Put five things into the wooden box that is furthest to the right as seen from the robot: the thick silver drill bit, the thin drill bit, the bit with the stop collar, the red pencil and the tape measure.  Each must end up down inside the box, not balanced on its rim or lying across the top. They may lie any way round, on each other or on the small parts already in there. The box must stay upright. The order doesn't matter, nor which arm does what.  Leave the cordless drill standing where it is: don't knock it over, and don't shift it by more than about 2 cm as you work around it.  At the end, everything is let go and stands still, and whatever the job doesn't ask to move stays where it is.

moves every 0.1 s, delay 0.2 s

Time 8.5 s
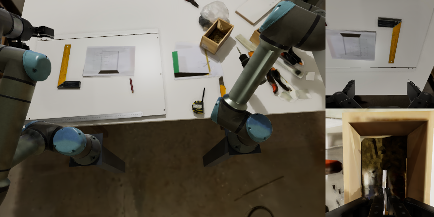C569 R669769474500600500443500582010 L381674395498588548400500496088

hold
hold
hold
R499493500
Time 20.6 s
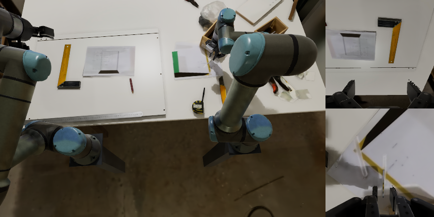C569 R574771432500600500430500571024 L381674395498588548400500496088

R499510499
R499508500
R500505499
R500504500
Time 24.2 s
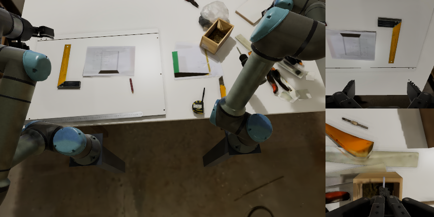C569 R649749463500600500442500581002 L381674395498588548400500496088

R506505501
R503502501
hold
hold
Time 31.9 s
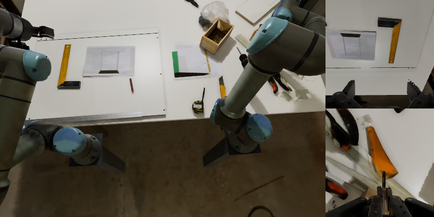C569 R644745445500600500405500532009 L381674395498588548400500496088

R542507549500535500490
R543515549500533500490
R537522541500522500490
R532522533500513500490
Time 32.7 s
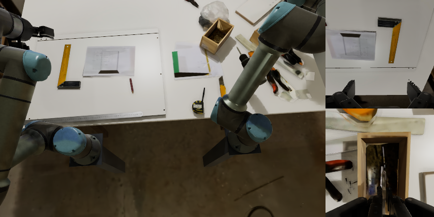C569 R668751474500600500442500582009 L381674395498588548400500496088

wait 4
R500506500
R500512500
R500527499
R500536499
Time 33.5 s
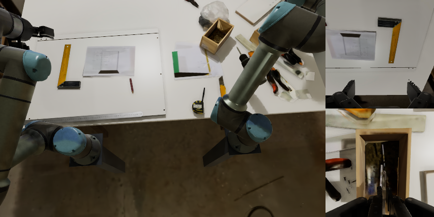C569 R669753474500600500443500582009 L381674395498588548400500496088

R499537499
R499530500
R499520500
R499514500
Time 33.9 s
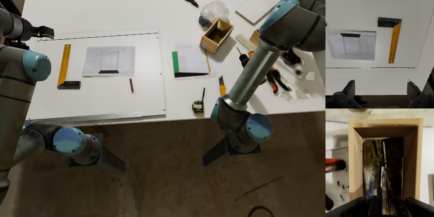C569 R669764474500600500443500582009 L381674395498588548400500496088

R499507500500500500514
R499505500500500500506
R499503499500500500506
R499502499
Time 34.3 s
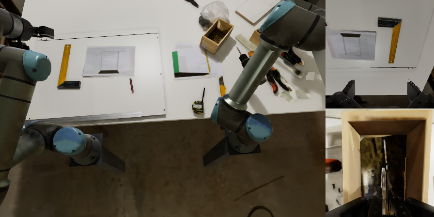C569 R669769474500600500443500582013 L381674395498588548400500496088

hold
hold
hold
hold
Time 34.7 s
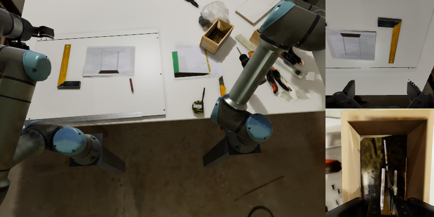C569 R669769474500600500443500582015 L381674395498588548400500496088

hold
hold
hold
hold
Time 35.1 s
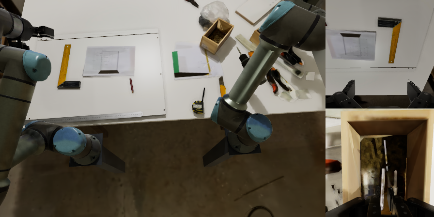C569 R669769474500600500443500582015 L381674395498588548400500496088

R500493500
R500485500
R500468501
R500456501
R490454497
R481460492
R459469483500498500500
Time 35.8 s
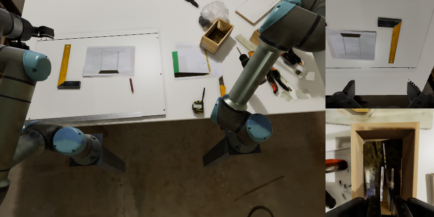C569 R669758474500600500443500582015 L381674395498588548400500496088

R445474476
R431483472500495500500
R429488472500494500500
R426494473500490500505
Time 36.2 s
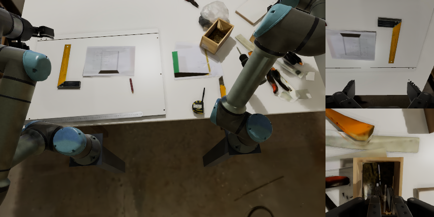C569 R653747467500600499441500581015 L381674395498588548400500496088

R426496473500490500505
R427498474500488500506
R427500474500487500500
R426501475500485500509
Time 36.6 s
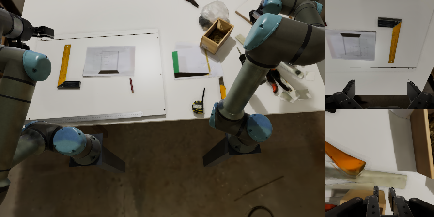C569 R627745457500600499432500573020 L381674395498588548400500496088

R426502475501485500508
R426503476501485500508
R426504476501486500500
R425504476500486500500
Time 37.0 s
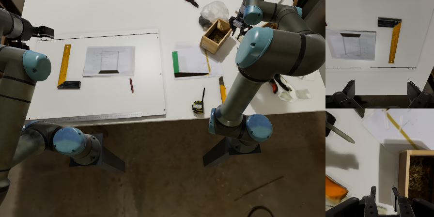C569 R599746448500600500420500560029 L381674395498588548400500496088

R426505476500486500500
R426505476500485500500
R426506476500485500500
R426506476500486500500
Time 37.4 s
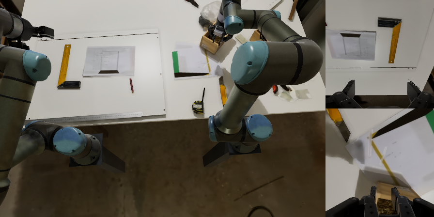C569 R572748439500600500410500544030 L381674395498588548400500496088

R427507476500486500500
R426508475500486500500
R426508475500485500500
R426508475500486500500
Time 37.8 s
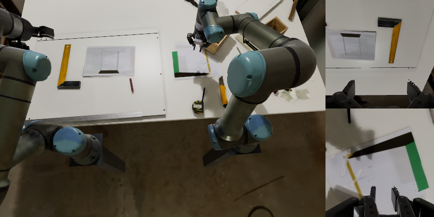C569 R545750430500600500404500527030 L381674395498588548400500496088

R427509475500485500500
R426509474500486500500
R427509474500486500500
R427510473500487500500
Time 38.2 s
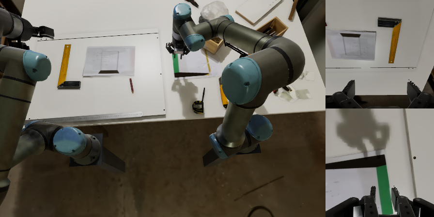C569 R518753421500600500400500509030 L381674395498588548400500496088

R427510473500488500500
R427511472500490500500
R428511471500492500500
R430512470500494500500
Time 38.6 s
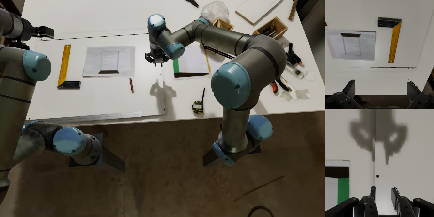C569 R491757411500600500400500492030 L381674395498588548400500496088

R430512469500495499500
R441512473
R452511477
R473510486
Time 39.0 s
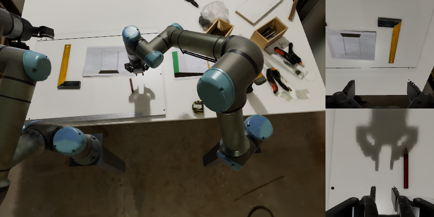C569 R465761400500600500401500485030 L381674395498588548400500496088

R484508492
R495505498
R497502500
hold
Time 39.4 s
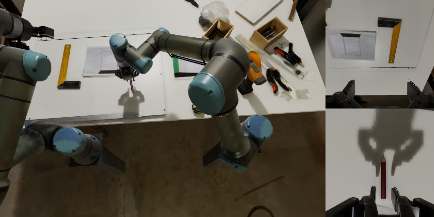C569 R455764394501600500401501484030 L381674395498588548400500496088

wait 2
R501504495
R502508490
R504515486500499500500
R503517487
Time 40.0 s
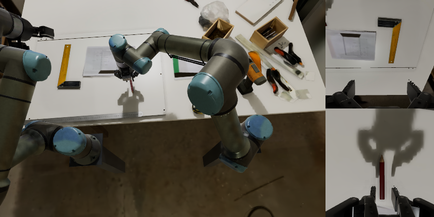C569 R455765394501600500401501484030 L381674395498588548400500496088

R503516491
R501514495
R501511499
R500509499
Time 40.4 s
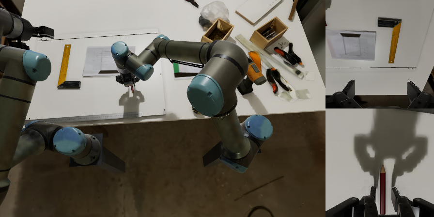C569 R456771390500600500401500483030 L381674395498588548400500496088

R501506500
R501505500
R501503500
R501503500
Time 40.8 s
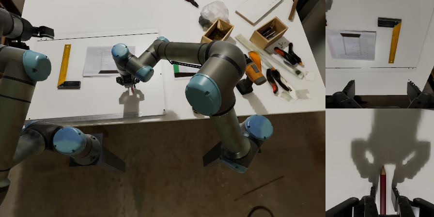C569 R456773389500600500401500483030 L381674395498588548400500496088

hold
hold
R501500500500500500470
R501500500500499500470
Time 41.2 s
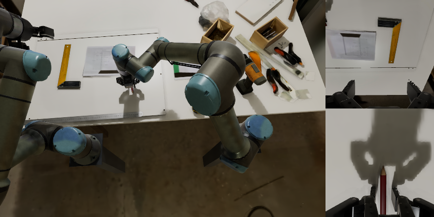C569 R456774389500600500401500483030 L381674395498588548400500496088

R501500500500499500471
R500499500500500500485
R500499500500500500490
R500499500500500500490
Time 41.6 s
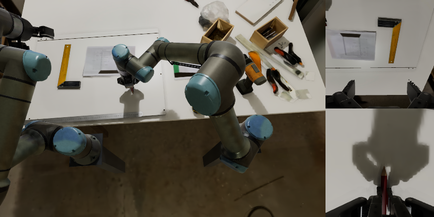C569 R456774389501600500402501483010 L381674395498588548400500496088

R500499500500500500490
hold
hold
hold
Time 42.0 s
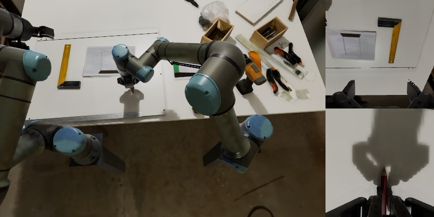C569 R456774389501600500401501483010 L381674395498588548400500496088

hold
R500493500
R500486500
R504483502
R508486504
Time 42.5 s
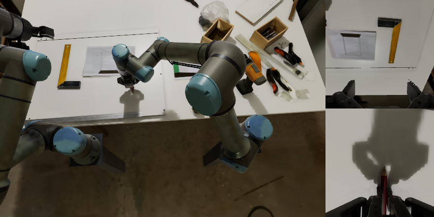C569 R456773389501600500401501483010 L381674395498588548400500496088

R526486511
R540484516
R559481524500502500490
R565479528500504500490
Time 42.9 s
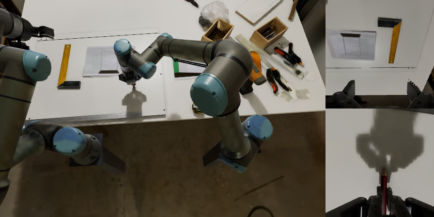C569 R462767392501600500401501483010 L381674395498588548400500496088

R572479530500507500490
R572480530500508500490
R573482529500511500490
R572483530500512500490
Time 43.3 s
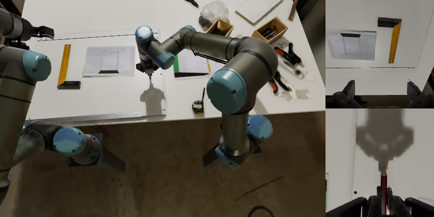C569 R486759402500600500401500489010 L381674395498588548400500496088

R572484529500514500490
R573485529500514500490
R574487529500515500490
R574488529500515500490
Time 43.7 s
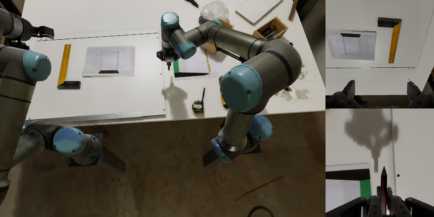C569 R512753413500600500400500505010 L381674395498588548400500496088

R574490529499516500490
R574491528499515500490
R574493528500515500490
R573494528500515500490
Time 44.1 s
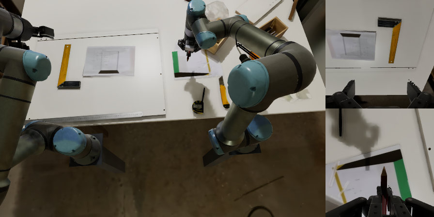C569 R539748424500600500403500524010 L381674395498588548400500496088

R574496529500516500490
R575497529500515500490
R575500529500515500490
R575501528500515500490
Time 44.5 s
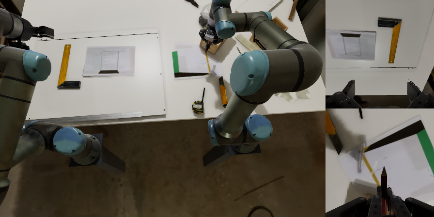C569 R566746435500600500410500543010 L381674395498588548400500496088

R575502529500516500490
R574503528500515501490
R575504528499515501490
R574505528499515501490
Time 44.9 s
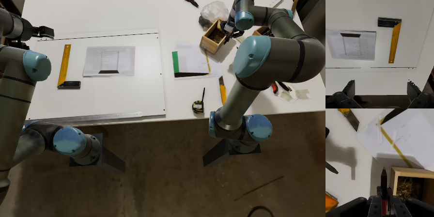C569 R594746445500600501420500559010 L381674395498588548400500496088

R575505528499514500490
R575506528500514500490
R575507528500511500490
R575507528500510500490
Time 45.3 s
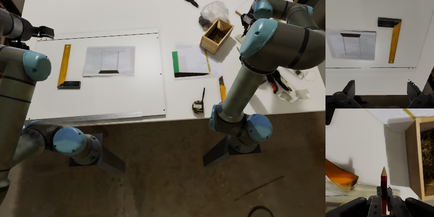C569 R621747456500600500432500573010 L381674395498588548400500496088

R574508528500507500490
R574508528499506500490
R563508524
R553507520
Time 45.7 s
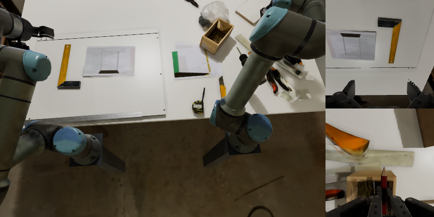C569 R649748467500600500441500581010 L381674395498588548400500496088

R531508511
R518508506
R505506501
R503503501
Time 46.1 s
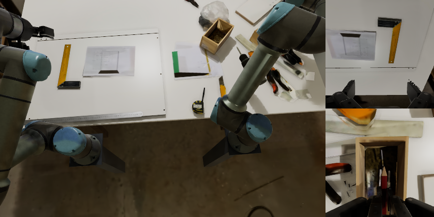C569 R666750473500600500443500582010 L381674395498588548400500496088

R500502500
R500503500
R500503500
R500502500
hold
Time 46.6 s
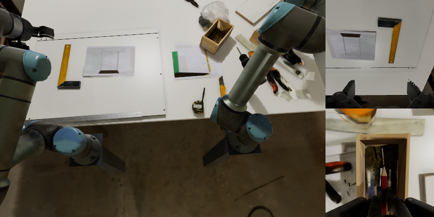C569 R667751473500600500443500582010 L381674395498588548400500496088

hold
R500506500
R500512500
R500526500
R500535500
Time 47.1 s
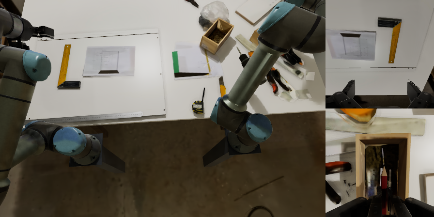C569 R667753473500600500443500582010 L381674395498588548400500496088

R499535500
R499528500
R500518500
R500513500
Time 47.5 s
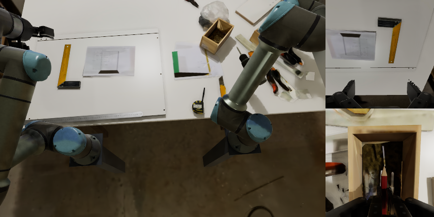C569 R667764473500600500443500582010 L381674395498588548400500496088

R500507500501500500514
R499505499501500500506
R499502499500500500506
R500500500
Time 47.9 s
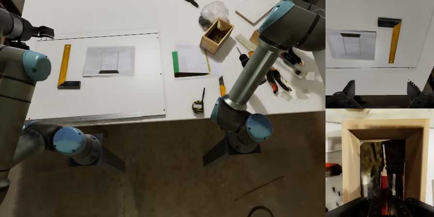C569 R667768473500600500443500582013 L381674395498588548400500496088

hold
hold
hold
hold
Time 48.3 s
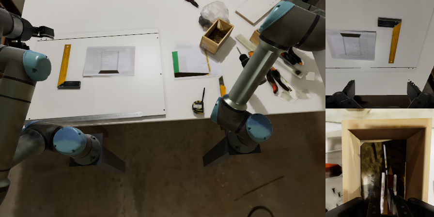C569 R667769473500600500443500582016 L381674395498588548400500496088

R500492501
R500485501
R500473500
R500467500
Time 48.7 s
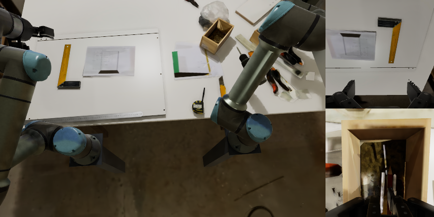C569 R667768473500600500443500582016 L381674395498588548400500496088

R494471495
R488481491
R472484479500501500505
R462481471500502500505
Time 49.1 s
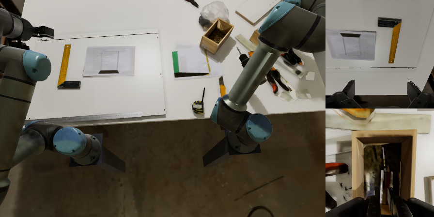C569 R666758472500600500443500582016 L381674395498588548400500496088

R449475461501504500515
R445472458501505500510
R441470456501508500519
R441470457500509500510
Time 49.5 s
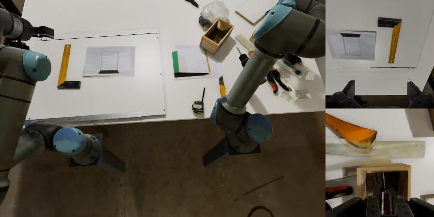C569 R652751461500600500445500584026 L381674395498588548400500496088

R441470458500511500519
R441469458500511500511
R441469458500512500519
R441469458500512500511
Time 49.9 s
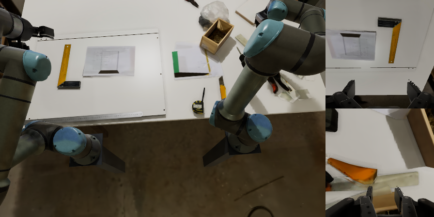C569 R630740446500600500456500590045 L381674395498588548400500496088

R441473457500513500519
R440475456500513500511
R442488452500513500519
R444498448500512500510
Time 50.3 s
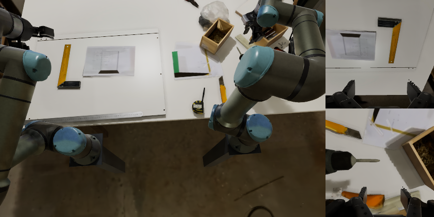C569 R609730430500600500470500596064 L381674395498588548400500496088

R450514444500512500518
R453522443500512500509
R457531443500512500508
R459533443500512500500
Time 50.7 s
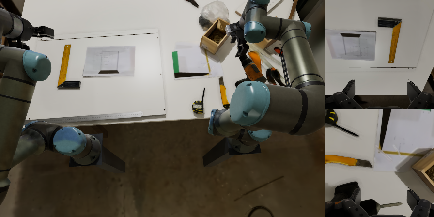C569 R589730411500600500486500599083 L381674395498588548400500496088

R460535443500512500500
R461535442501512500500
R460535442501510500500
R461535442500508500500
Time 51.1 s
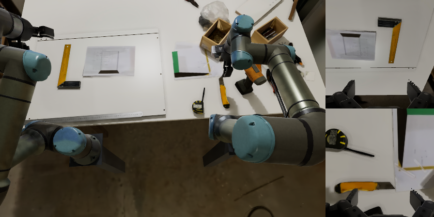C569 R574742390500600500501500600087 L381674395498588548400500496088

R461535443500505500500
R461535443500504500500
R467530452
R472525460
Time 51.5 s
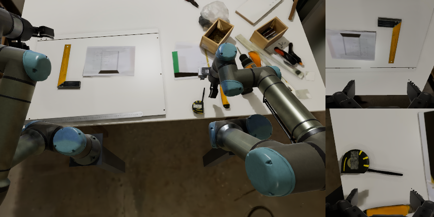C569 R559755369500600500511500599087 L381674395498588548400500496088

R483517476
R490512485
R497505495
R499503497
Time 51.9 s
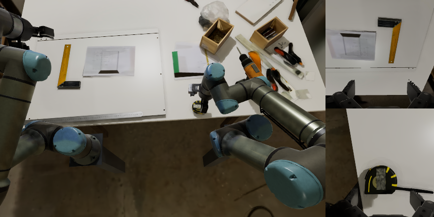C569 R550764356500600500512500599087 L381674395498588548400500496088

hold
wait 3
R498506501
R495512501
R495520501
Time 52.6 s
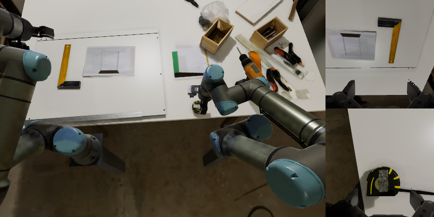C569 R550765355500600500512500599087 L381674395498588548400500496088

R496522500
R499520500
R499515499
R500510499
